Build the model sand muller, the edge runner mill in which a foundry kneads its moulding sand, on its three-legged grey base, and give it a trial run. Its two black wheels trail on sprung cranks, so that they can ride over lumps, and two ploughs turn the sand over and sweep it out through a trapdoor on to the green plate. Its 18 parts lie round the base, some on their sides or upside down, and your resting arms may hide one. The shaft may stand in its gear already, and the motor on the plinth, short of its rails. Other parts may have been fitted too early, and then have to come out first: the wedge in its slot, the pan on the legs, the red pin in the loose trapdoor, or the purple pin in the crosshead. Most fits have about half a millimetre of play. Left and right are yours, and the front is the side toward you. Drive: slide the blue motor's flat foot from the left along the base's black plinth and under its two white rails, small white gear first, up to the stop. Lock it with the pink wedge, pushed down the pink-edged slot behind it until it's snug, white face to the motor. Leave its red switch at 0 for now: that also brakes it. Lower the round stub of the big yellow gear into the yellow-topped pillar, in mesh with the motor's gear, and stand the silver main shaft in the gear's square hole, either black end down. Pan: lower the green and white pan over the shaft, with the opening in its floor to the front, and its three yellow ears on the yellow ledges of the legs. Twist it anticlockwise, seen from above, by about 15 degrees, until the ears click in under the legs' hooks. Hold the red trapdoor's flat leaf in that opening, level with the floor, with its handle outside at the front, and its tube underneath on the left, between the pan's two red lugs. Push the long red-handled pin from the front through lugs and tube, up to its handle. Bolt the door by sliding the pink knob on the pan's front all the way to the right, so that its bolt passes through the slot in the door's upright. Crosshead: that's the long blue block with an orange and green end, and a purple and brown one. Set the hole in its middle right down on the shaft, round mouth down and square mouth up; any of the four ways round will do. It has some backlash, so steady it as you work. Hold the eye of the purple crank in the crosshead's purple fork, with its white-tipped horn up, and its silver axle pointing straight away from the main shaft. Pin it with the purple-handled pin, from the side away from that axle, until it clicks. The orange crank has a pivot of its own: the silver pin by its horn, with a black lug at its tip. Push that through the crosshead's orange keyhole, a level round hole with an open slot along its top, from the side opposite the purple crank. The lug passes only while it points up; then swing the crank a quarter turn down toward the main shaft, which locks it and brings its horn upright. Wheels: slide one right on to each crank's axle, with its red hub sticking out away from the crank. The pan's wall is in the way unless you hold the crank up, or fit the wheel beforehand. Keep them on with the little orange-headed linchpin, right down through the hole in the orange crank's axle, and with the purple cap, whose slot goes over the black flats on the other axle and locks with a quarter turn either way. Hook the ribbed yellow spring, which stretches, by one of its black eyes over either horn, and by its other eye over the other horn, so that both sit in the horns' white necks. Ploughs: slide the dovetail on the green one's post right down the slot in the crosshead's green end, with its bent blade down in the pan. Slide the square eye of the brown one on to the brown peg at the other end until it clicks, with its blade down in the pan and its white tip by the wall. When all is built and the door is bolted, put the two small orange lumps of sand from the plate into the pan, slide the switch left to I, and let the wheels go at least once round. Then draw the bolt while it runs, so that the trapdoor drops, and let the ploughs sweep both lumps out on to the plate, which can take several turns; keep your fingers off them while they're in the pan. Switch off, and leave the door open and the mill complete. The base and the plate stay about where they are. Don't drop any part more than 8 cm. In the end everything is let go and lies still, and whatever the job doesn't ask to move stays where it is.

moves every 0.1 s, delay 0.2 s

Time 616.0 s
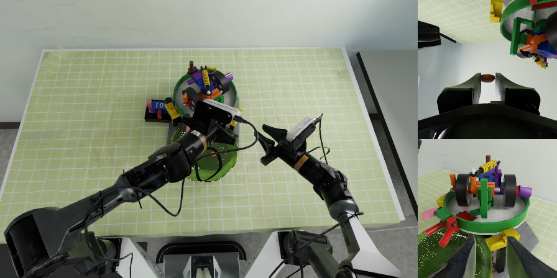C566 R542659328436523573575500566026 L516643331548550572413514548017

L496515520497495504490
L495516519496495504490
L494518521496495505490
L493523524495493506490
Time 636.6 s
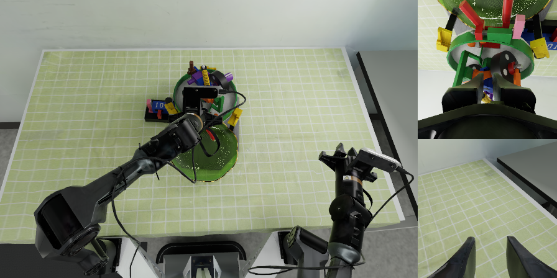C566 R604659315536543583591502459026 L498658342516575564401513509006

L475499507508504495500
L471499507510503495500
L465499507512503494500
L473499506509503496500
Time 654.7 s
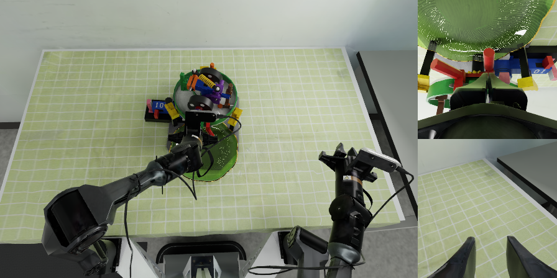C566 R604659315536543583591502459026 L496680337503577564400500505000

L493499500
L493496500
L491495500
L489495500
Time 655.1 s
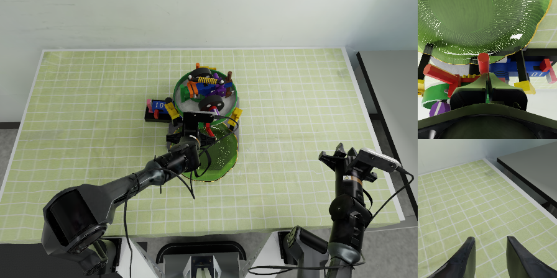C566 R604659315536543583591502459026 L494682337503577563400500505000

L490495500
L490495500
L489495500
L487496501
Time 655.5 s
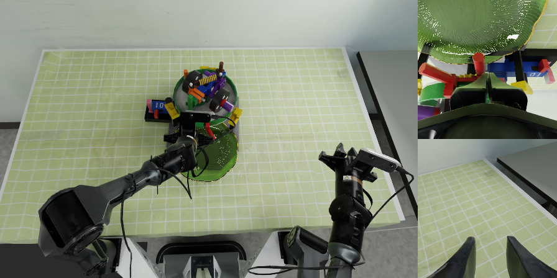C566 R604659315536543583591502459026 L492682337503577563400501504000

L490496500
L489496500
L489496500
L487496501
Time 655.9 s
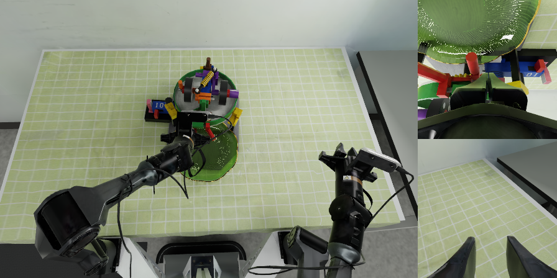C566 R604659315536543583591502459026 L490682337503577563400501504000

L490496500
L493496500
L495495500
L496496500
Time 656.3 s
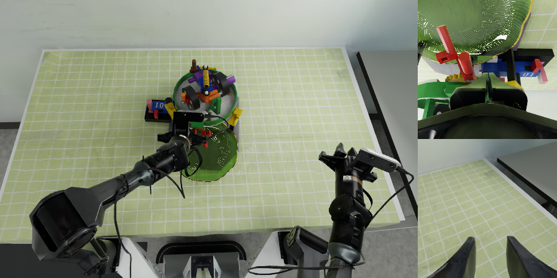C566 R604659315536543583591502459026 L488682337503577563400501504000

L496496500
L497496499
L497497499
L498499500
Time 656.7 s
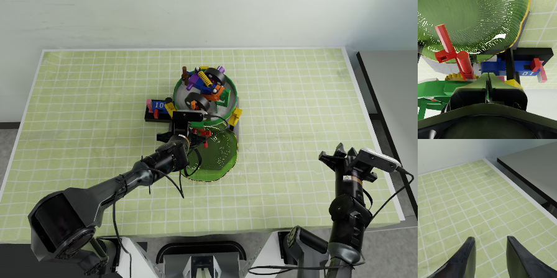C566 R604659315536543583591502459026 L487681337503577564400501505000

hold
hold
hold
hold
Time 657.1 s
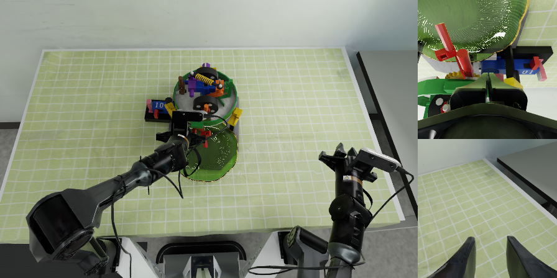C566 R604659315536543583591502459026 L487681337504577564400500505000

hold
hold
hold
hold
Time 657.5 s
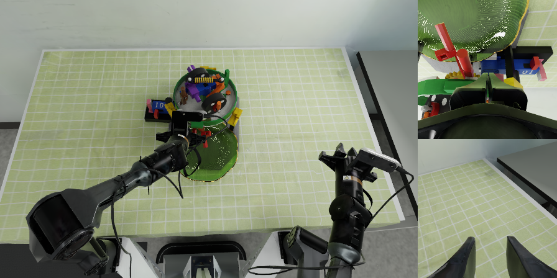C566 R604659315536543583591502459026 L487681337504577564400500505000

hold
hold
hold
hold
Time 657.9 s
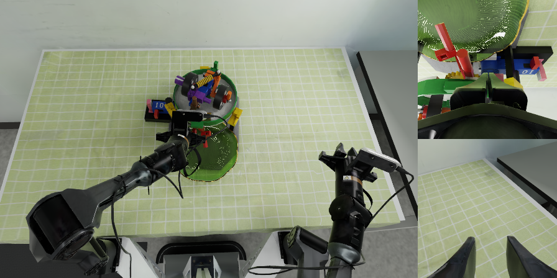C566 R604659315536543583591502459026 L487681337504577564400500505000

hold
hold
hold
hold
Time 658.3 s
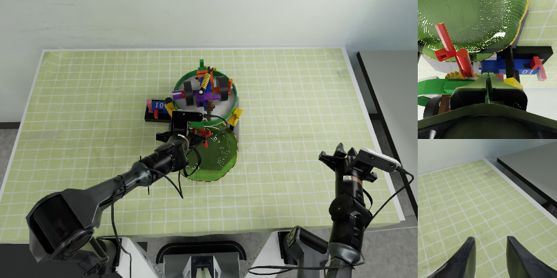C566 R604659315536543583591502459026 L487681337504577564400500505000

hold
hold
hold
hold
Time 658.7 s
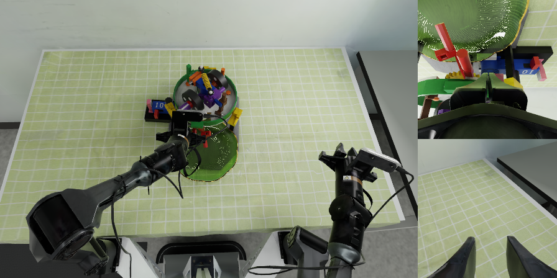C566 R604659315536543583591502459026 L487681337504577564400500505000

hold
hold
hold
hold
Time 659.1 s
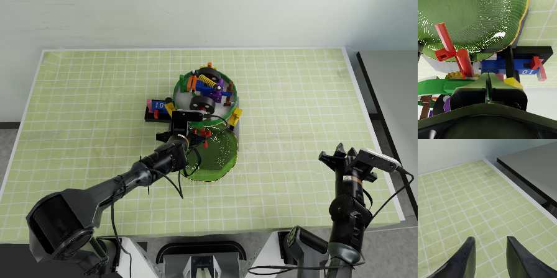C566 R604659315536543583591502459026 L487681337504577564400500505000

hold
hold
hold
hold
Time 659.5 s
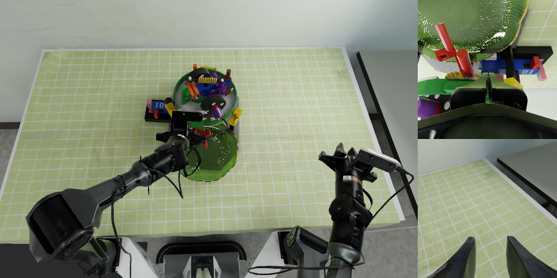C566 R604659315536543583591502459026 L487681337504577564400500505000

L503495495
L507490490500501500500
L503484487499500499500
L497478485497499498500
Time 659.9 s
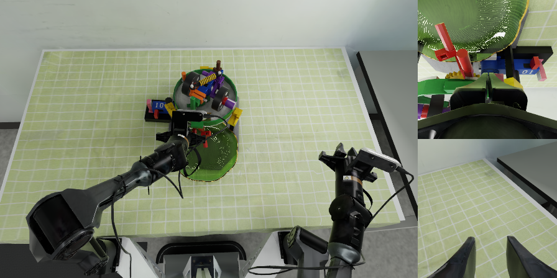C566 R604659315536543583591502459026 L487681337503577564400500505000

L488479498493498494500
L478483511489496491500
L481489513490497492500
L483495517491498490500
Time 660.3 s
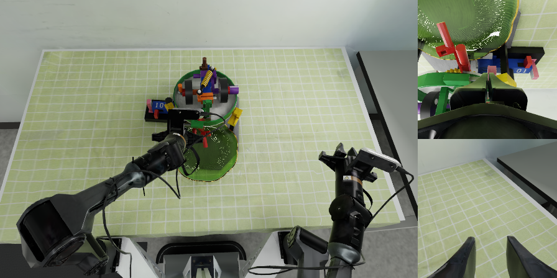C566 R604659315536543583591502459026 L483676336503580560400502502000

L483499521491499488500
L483500523491499488500
L485507525492499487500
L485515525493499487500
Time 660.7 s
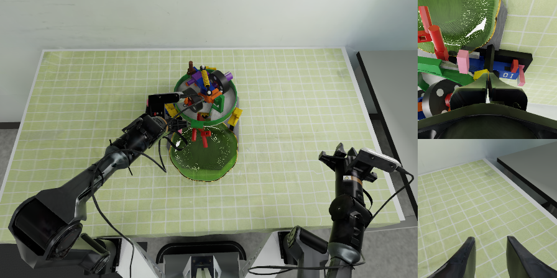C566 R604659315536543583591502459026 L473675341508587549401512495000

L484519527493499487500
L492513520496500491500
L491514520498499491500
L489517520498498490500
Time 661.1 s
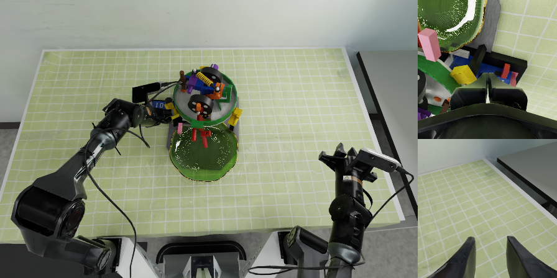C566 R604659315536543583591502459026 L465681348518590540404524489000

L486521522497497490500
L489517519498497492500
L491513517499497493500
L492510516501498494500
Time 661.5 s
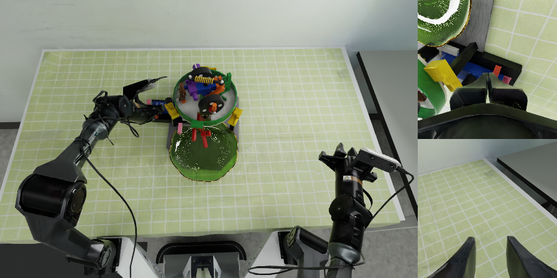C566 R604659315536543583591502459026 L458687353525590536407532484000

L493509515502498494500
L494507514502498495500
L495506512501498496500
L497505510501498497500
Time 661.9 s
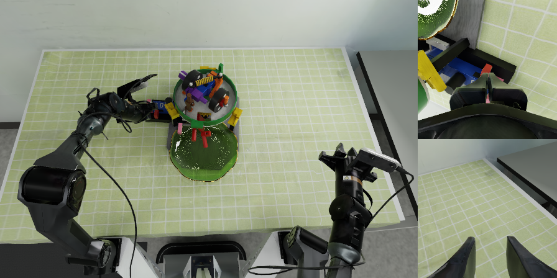C566 R604659315536543583591502459026 L454692356530589535409538481000

L498504509501498497500
L499504509502499497500
L499504509502499497500
L499504509502499498500
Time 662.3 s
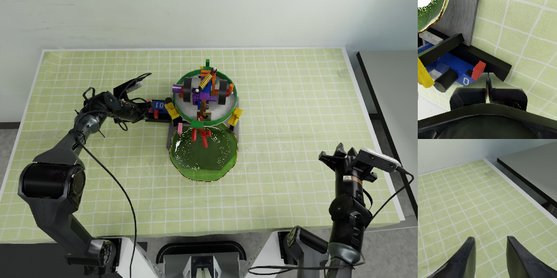C566 R604659315536543583591502459026 L452694358532588534411540478000

L500502508
L502500507
L503499506
L504498506
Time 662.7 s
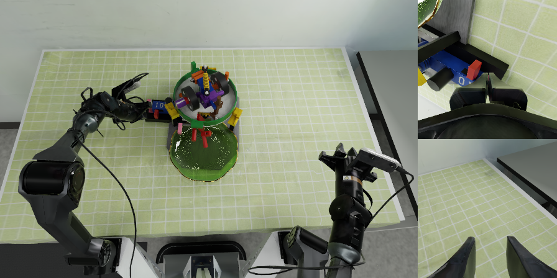C566 R604659315536543583591502459026 L450696359533588534412542477000

L504498506
L504498506
L503499504
L502499502
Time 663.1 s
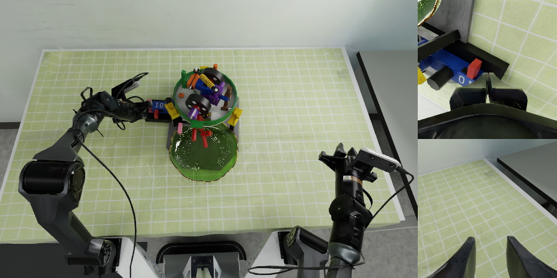C566 R604659315536543583591502459026 L450695359533588535412542477000

L502500501
hold
hold
hold
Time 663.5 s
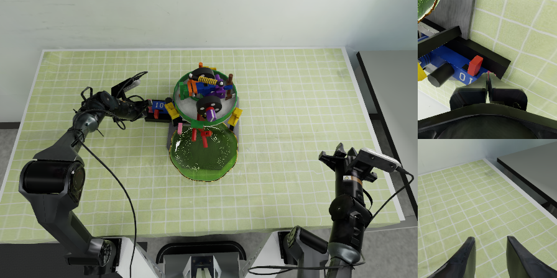C566 R604659315536543583591502459026 L450695360533587537412543477000

hold
hold
hold
hold
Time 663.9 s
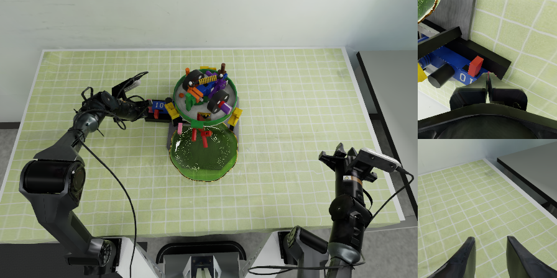C566 R604659315536543583591502459026 L450695360533587536412543478000

hold
hold
hold
hold
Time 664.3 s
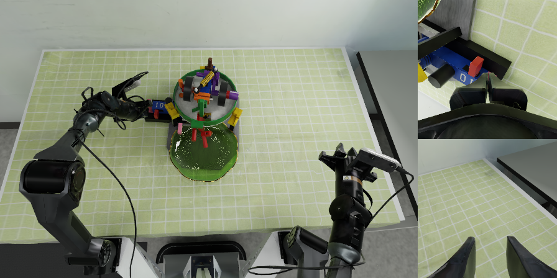C566 R604659315536543583591502459026 L450695360533587536412543478000

hold
hold
hold
hold
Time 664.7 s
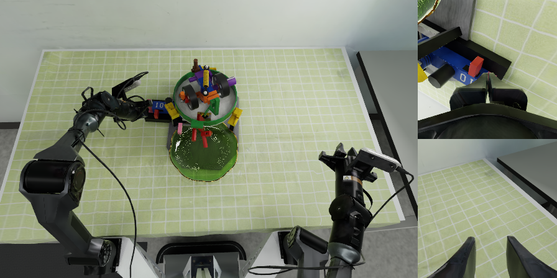C566 R604659315536543583591502459026 L450695360533587536412543478000

hold
hold
hold
hold
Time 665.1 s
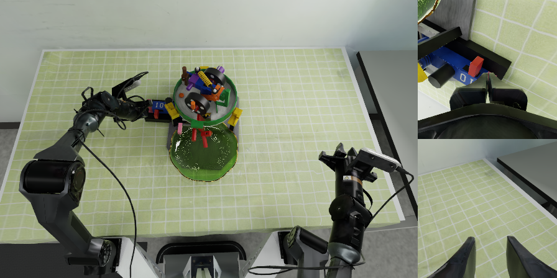C566 R604659315536543583591502459026 L450695360533587536412543478000

hold
hold
hold
hold
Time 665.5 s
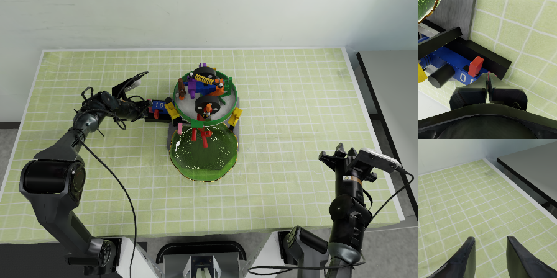C566 R604659315536543583591502459026 L450695360533587536412543478000

hold
hold
hold
hold
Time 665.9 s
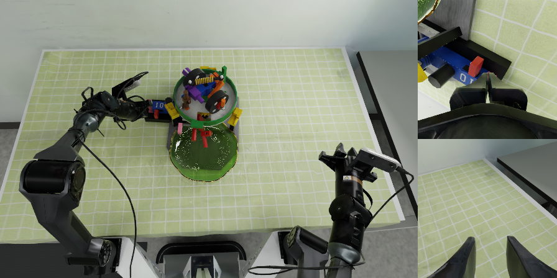C566 R604659315536543583591502459026 L450695360533587536412543478000

hold
hold
hold
hold
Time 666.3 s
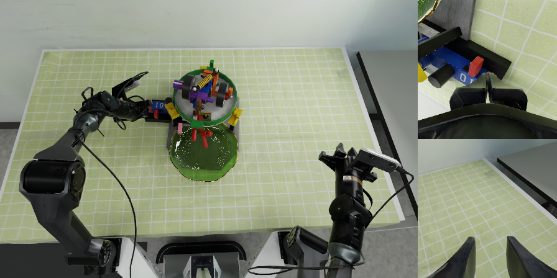C566 R604659315536543583591502459026 L450695360533587536412543478000

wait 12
L502506502
L505511505
L506513506
L504510504
L503508503
